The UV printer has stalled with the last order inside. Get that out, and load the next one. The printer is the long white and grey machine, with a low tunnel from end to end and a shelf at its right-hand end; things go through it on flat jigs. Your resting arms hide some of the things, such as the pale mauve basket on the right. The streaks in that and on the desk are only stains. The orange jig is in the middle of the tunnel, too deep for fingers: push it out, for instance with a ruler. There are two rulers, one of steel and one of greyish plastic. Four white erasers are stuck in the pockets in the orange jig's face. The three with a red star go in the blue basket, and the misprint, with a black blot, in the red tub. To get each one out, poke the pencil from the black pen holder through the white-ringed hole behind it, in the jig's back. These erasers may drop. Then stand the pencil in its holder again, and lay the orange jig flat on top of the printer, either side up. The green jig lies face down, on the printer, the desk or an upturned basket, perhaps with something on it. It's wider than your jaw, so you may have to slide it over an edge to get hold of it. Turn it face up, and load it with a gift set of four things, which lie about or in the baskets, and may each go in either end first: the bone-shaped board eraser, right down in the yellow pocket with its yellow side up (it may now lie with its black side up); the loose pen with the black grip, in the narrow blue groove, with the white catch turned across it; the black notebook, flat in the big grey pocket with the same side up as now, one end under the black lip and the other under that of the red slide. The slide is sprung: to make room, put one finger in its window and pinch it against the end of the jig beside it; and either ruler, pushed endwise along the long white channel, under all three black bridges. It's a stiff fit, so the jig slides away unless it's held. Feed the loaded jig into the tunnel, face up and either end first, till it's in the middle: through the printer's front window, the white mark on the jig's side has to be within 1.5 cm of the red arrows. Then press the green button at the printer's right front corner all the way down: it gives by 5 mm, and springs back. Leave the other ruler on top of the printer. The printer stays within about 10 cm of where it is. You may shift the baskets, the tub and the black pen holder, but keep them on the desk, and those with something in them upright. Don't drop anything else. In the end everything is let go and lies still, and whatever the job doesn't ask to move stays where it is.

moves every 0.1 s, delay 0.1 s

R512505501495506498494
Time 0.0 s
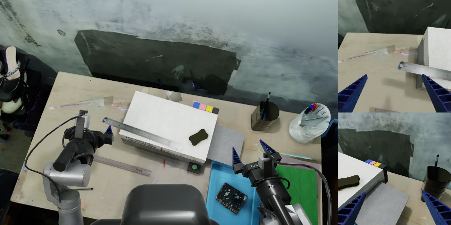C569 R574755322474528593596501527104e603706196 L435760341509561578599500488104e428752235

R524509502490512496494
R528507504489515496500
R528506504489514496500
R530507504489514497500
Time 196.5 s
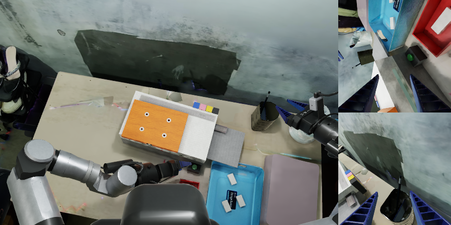C569 R608748359446539574584519551060e615690256 L521775304579557524446582484060e410700291

hold
hold
hold
hold
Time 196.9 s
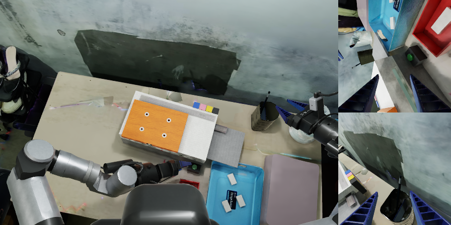C569 R608748359446539574584519551060e615690256 L521775304579557524446582483060e410700291

hold
hold
hold
hold
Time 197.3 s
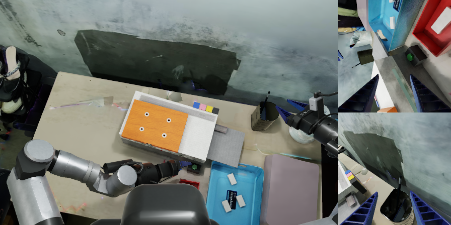C569 R608748359446539574584519551060e615690256 L521775304579557524446582483060e410700291

hold
hold
hold
hold
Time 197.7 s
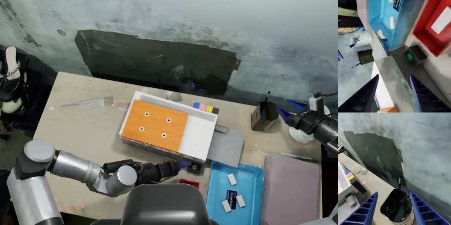C569 R608748359446539574584519551060e615690256 L521775304579557524446582483060e410700291

done
